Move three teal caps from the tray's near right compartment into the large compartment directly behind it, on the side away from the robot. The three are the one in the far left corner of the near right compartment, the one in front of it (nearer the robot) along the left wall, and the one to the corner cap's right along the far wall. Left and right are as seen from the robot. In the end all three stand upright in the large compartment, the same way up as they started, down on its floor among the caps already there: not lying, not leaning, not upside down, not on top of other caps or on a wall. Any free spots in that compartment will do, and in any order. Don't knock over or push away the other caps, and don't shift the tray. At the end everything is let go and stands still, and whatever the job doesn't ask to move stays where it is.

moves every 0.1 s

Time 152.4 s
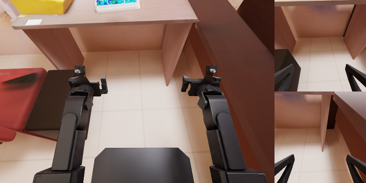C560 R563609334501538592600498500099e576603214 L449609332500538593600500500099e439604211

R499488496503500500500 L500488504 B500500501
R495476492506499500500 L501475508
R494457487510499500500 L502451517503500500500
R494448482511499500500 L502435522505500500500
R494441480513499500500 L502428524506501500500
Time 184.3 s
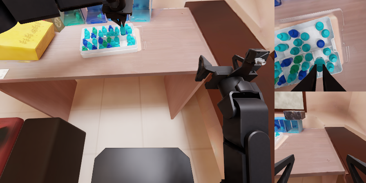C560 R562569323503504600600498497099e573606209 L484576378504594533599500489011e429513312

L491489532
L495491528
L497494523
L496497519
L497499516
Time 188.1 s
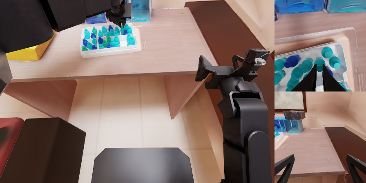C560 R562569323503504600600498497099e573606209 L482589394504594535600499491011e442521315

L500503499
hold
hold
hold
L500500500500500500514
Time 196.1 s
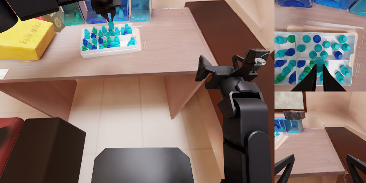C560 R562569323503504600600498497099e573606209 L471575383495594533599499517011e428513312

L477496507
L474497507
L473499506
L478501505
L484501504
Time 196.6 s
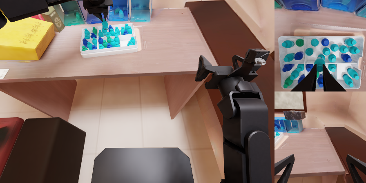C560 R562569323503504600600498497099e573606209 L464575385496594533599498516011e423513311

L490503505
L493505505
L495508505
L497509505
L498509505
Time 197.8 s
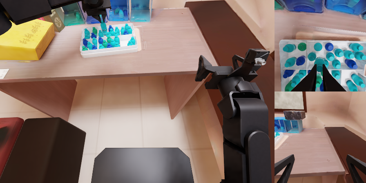C560 R562569323503504600600498497099e573606209 L461578388495594533598499518011e424515311

hold
hold
hold
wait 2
L501506503
L502512506
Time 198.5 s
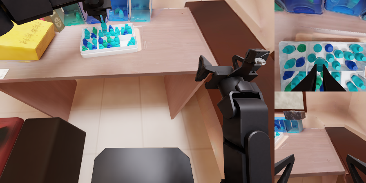C560 R562569323503504600600498497099e573606209 L462579389495594534599499517011e425516311

L501518504
L500519501
L498515500
L499510501
L501507501
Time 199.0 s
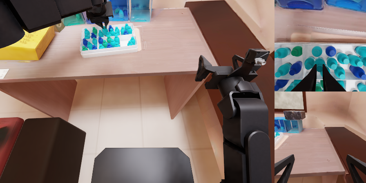C560 R562569323503504600600498497099e573606209 L462587390494594533598500517011e427520312

L501507500
L501508500
L500508500
L501507500
L501504500
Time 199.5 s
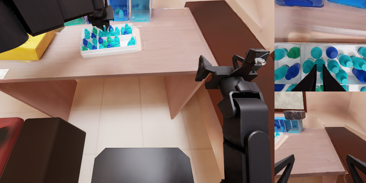C560 R562569323503504600600498497099e573606209 L462590390494594534599500517011e428522312

L501502500
L501502499
L501502499
L501502499
L500502499
L500502499
L500502499
hold
L500502499
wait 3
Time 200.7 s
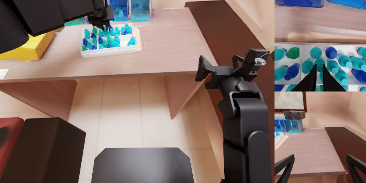C560 R562569323503504600600498497099e573606209 L462590390494594534598500517011e428522312

L500502500500500500514
L500502500500500500512
L500501500500500500508
L500494503
L500493503
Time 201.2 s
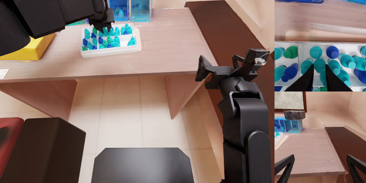C560 R562569323503504600600498497099e573606209 L462592389494594533598500517022e428523312

L500494503
L500491502
L500487502
L500481502
L500479501
L501472500
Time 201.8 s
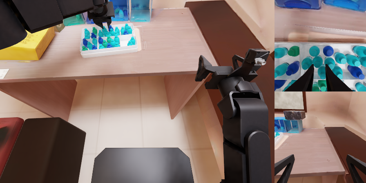C560 R562569323503504600600498497099e573606209 L463587390495594533599499517022e428520312

L499468498
L497464493
L494464489
L496468482
L498473478
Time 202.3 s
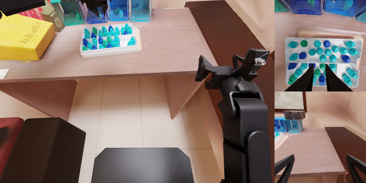C560 R562569323503504600600498497099e573606209 L463571386494594534598499518022e423511310

L500484481
L500492487
L499498490
L497497491
L496496491
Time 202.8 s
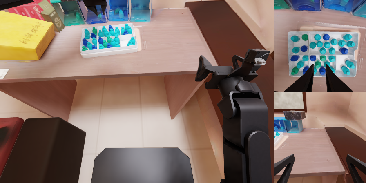C560 R562569323503504600600498497099e573606209 L463566380495594535599499517022e419508309

L496496494
L497498496
L496499498
L496499498
L496499498
L496499498
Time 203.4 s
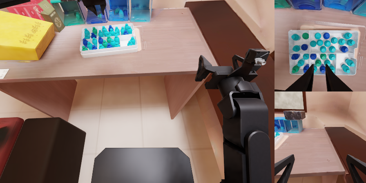C560 R562569323503504600600498497099e573606209 L463566379495594534599499516022e418507308

L496499499
hold
hold
hold
hold
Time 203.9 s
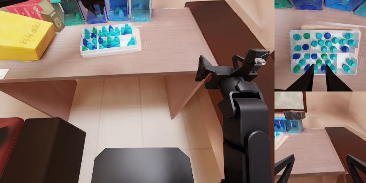C560 R562569323503504600600498497099e573606209 L463565378495594534599499517022e418507308

hold
hold
hold
hold
hold
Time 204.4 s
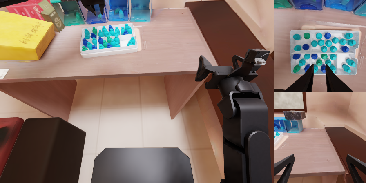C560 R562569323503504600600498497099e573606209 L462565378495594534599499517022e418507308

hold
hold
hold
hold
hold
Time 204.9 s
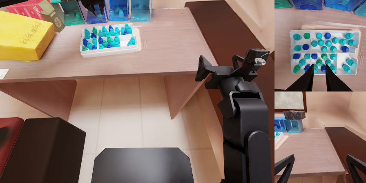C560 R562569323503504600600498497099e573606209 L462565378495594534599499517022e418507308

done
